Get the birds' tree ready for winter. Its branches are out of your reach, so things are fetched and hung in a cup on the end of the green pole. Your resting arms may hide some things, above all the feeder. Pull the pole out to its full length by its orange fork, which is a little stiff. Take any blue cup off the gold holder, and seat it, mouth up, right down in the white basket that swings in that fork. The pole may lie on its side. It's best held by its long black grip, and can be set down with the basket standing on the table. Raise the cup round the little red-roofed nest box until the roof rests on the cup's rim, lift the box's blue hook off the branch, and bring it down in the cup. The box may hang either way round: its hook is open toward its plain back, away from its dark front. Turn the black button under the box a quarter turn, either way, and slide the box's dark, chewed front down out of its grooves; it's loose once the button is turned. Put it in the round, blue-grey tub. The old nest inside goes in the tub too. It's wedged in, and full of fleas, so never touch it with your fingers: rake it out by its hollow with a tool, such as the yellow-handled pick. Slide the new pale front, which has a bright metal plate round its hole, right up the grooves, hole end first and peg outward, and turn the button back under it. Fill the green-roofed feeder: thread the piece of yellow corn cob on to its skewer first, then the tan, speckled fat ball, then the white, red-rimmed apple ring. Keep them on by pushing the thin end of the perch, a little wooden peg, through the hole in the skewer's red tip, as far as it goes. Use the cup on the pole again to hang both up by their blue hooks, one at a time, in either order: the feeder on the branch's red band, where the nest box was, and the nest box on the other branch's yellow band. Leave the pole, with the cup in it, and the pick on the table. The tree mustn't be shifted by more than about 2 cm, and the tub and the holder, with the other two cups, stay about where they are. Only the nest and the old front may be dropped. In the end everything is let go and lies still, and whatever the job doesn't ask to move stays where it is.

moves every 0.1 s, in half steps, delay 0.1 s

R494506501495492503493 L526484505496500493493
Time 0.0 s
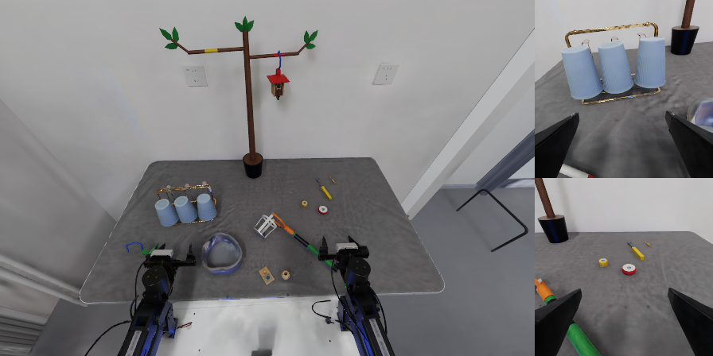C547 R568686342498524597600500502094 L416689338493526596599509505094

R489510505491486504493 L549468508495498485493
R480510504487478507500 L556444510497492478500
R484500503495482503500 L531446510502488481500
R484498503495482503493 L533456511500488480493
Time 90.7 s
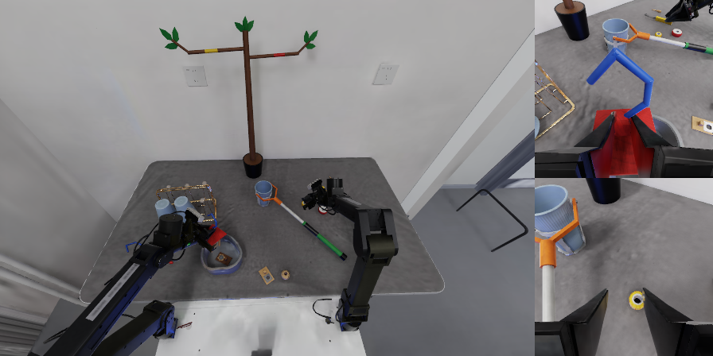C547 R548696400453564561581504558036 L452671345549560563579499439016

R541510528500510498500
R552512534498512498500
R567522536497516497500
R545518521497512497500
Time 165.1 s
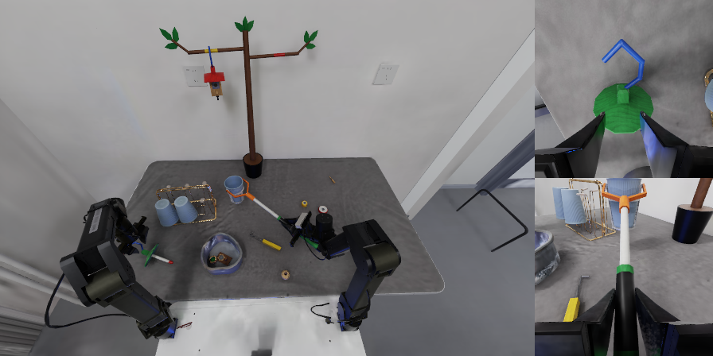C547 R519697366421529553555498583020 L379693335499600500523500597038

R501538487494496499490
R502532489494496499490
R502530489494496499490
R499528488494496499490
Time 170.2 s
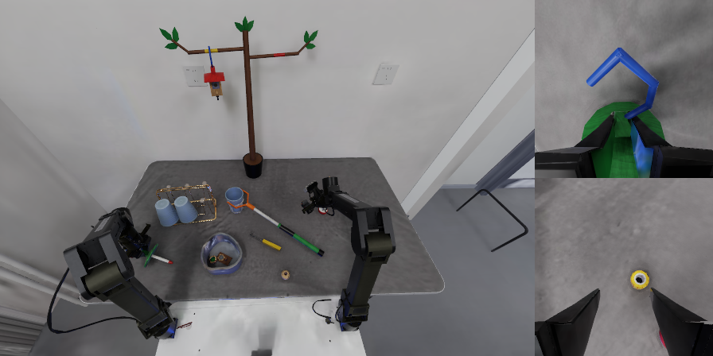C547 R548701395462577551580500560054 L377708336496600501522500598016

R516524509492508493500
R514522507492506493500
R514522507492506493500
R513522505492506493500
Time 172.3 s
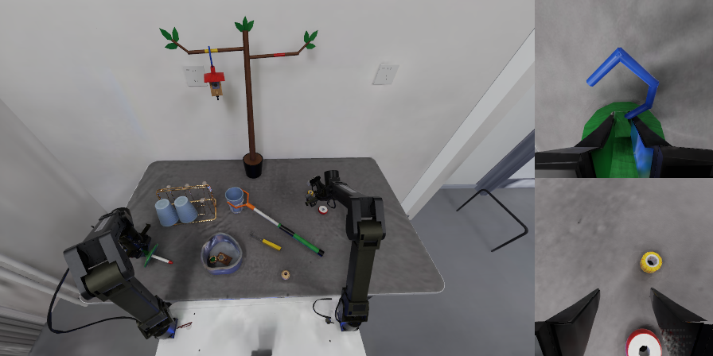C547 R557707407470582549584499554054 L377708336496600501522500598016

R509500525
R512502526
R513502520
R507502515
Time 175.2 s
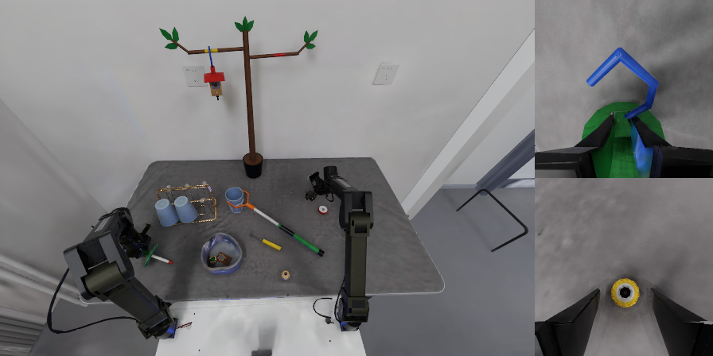C547 R559715421468582547583501556054 L377708336496600501522500598016

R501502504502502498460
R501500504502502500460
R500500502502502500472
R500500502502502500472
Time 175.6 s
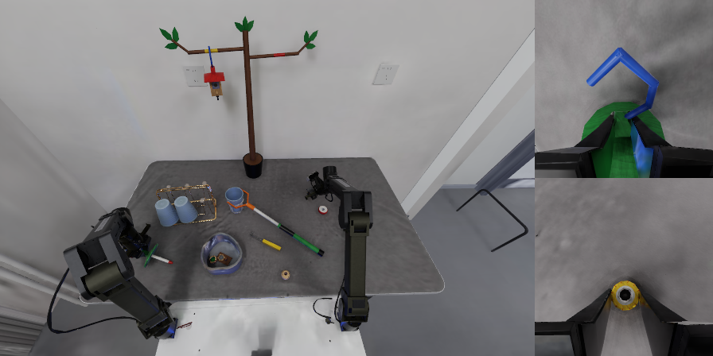C547 R559716422468582548583500556028 L377708336496600501522500598016

R500500502502502500472
hold
hold
hold
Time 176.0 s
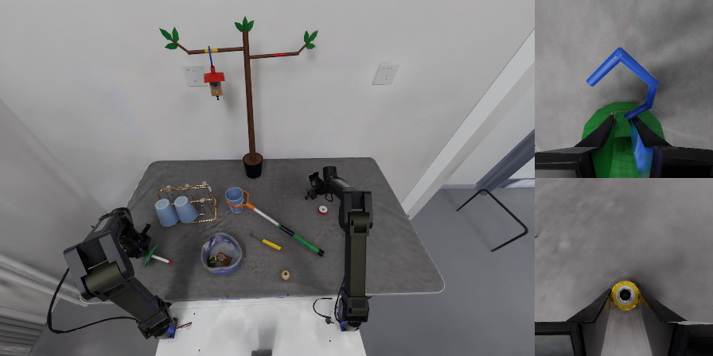C547 R559716422468582548583500555028 L377708336496600501522500598016

hold
R500472498 L500470500
R499442496498500500490 L502440500
R487412476495500513490 L527420512503496493490
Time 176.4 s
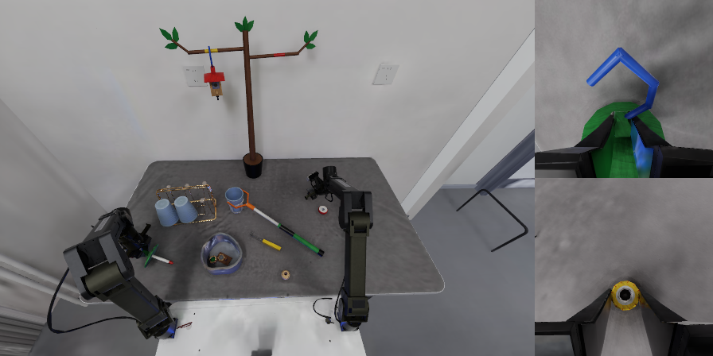C547 R559714422469582548584499555028 L378706335498600500522501598016

R476398458493500526490 L553416525508494488490
R470412449492498530490 L569434526509492484490
R475432450492498528490 L568446522507490484490
R478442454490498527490 L563452525507490484490
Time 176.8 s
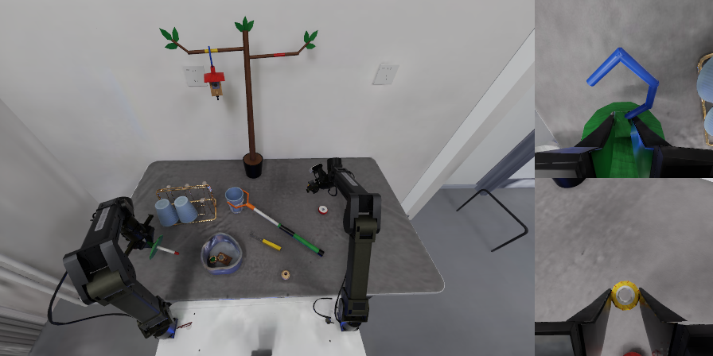C547 R555696416459579546583511555028 L388695339506600503520496598016

R483460471494498520490 L539464518506492490490
R483456471494498520490 L541466518506492490490
R482448465495500522490 L552462521508492488490
R476434456493500526490 L566456529509492486490
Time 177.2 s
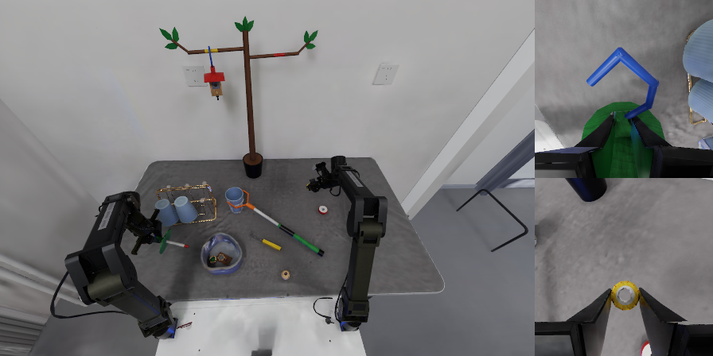C547 R552688410450575543581523554028 L397690342515599505515493599016

R483452471496498519490 L542466522508492490490
R483454471494498518490 L541470520508492490490
R482448465492498520490 L552468523508492488490
R476430458493498526490 L568462530511492483490
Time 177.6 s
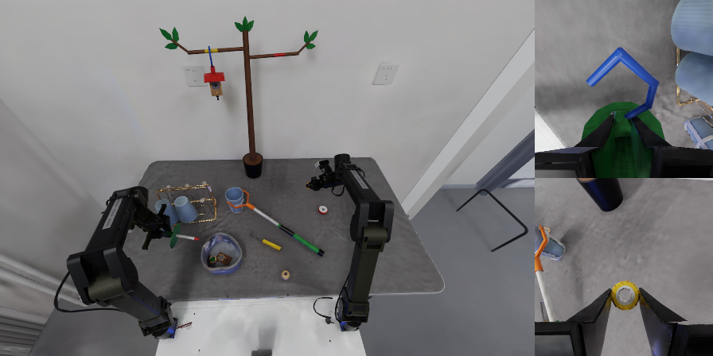C547 R549680404442571541578534552028 L407686346523597508511489599016

R484446473498498519490 L544468521508492488490
R485452470496500519490 L542470522508492488490
R482448465495500522490 L553470527510490488490
R476430458493498526490 L570466532511490483490
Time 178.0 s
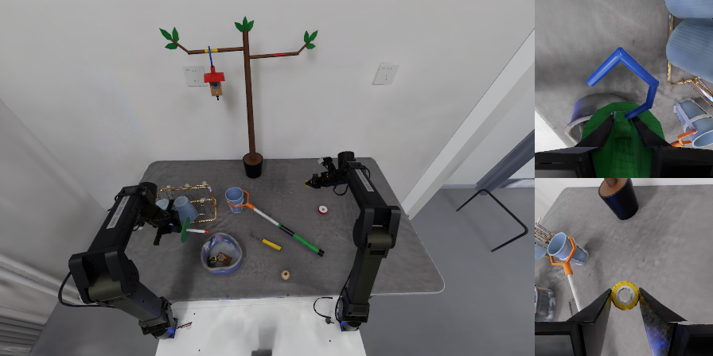C547 R547671399435565540574542551028 L416683349530595510507487599016

R483450471496498519490 L545470527510492488490
R485452470494498520490 L544470525510492488490
R482444465495498522490 L553470529511492485490
R478430456493498526490 L571466536512492481490
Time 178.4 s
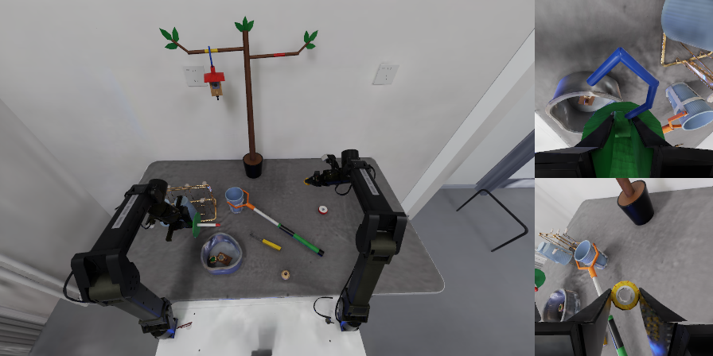C547 R543661393427557538568554549028 L428680353539591514501484599016

R483450469496498519490 L547472527510492488490
R485454470496498517490 L545472527510492488490
R484448465494498520490 L555470529511490485490
R478430458493498526490 L571466536514490481490
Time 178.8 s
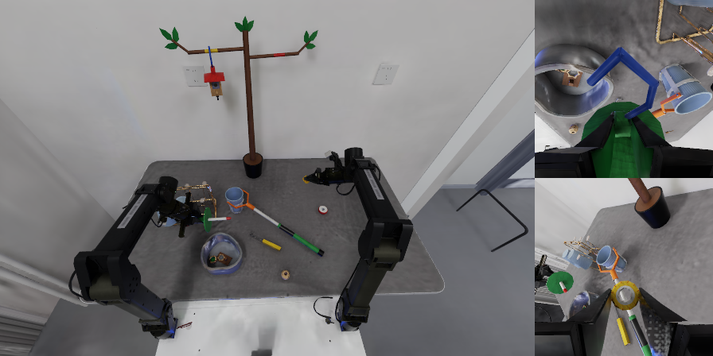C547 R540651388421550536562563547028 L439678356546587518496481598016

R485448468496498519490 L549472526511492485490
R493476485498498511490 L545472527509492486490
R499494494 L555472529509492484490
R499496496 L573468533512492479490
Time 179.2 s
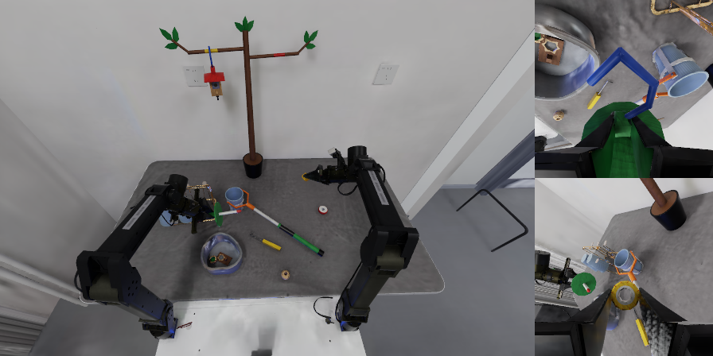C547 R538644384417543535556569546028 L449675360553581524490478597016

R499494496 L549474526509494484490
R499494496 L547474529509492486490
R500492498 L558474530509490484490
R500494498 L573470535512490479490
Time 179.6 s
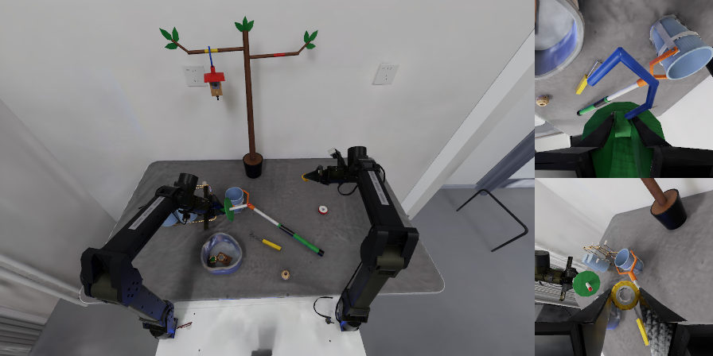C547 R538644383417543535555570546028 L460673364560575528484477596016

R500496498 L547474529509492486490
R500496500 L546474531511492485490
L558474532510492481490
L572470539512490479490
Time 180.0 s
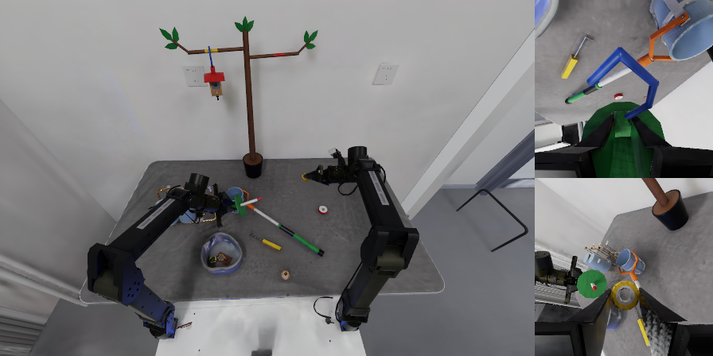C547 R538644383416542535555570546028 L471671368565569532479476595016

L550474530511492485490
L548474531511490485490
L559476534510490481490
L570474540511490477490
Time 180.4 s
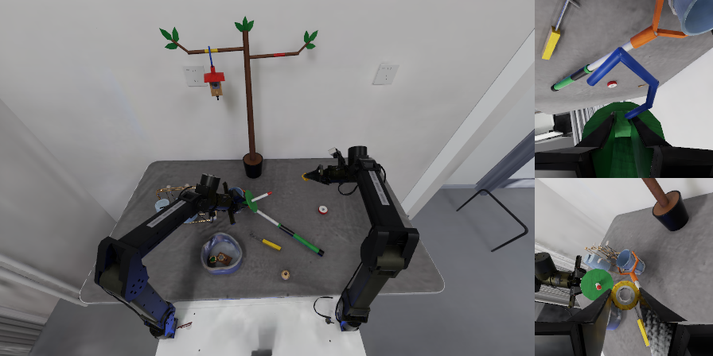C547 R538643383416542535555570547028 L482670372570561537473476593016

L547474529511492483490
L546474531513490483490
L559478534512490481490
L568480538514490479490
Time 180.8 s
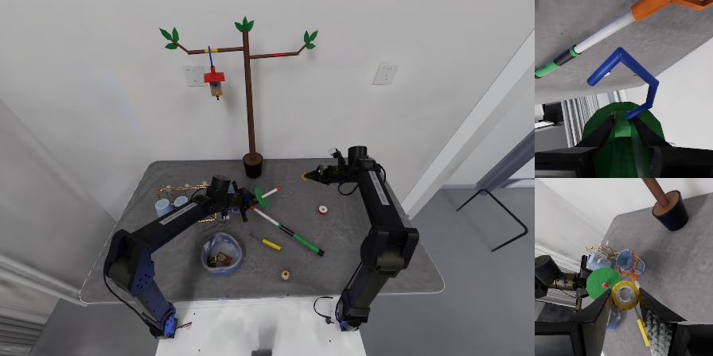C547 R538643383416542535555570547028 L493670375574553541467476591016

L549476528511492483490
L539472528511492485490
L535474527511492485490
L535474527511494485490
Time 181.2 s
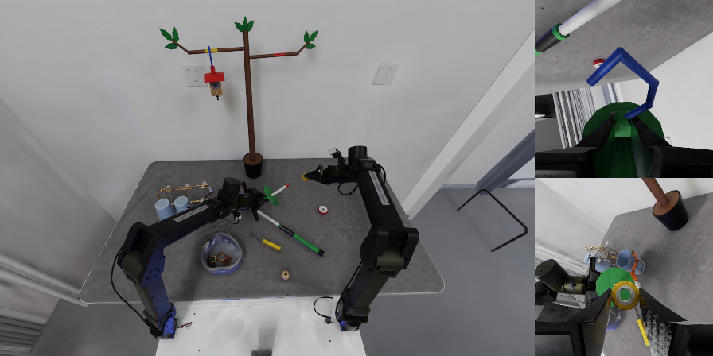C547 R538643383416542535555570547028 L502672379576547545462477589016

L530470524512494487490
L525470521510494488490
L521470520510496490490
L518470518510496490490
